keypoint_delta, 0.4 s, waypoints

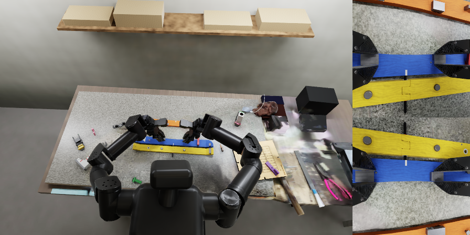R 59 1310 640, -42 91 2, 7 1 100, 20. L -93 1309 650, 43 90 -3, -7 0 -100, 20. Camera 1344, 0 85 53, 100 0 0

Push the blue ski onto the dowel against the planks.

R500500496500500519498500479 L499501496502500519499500479
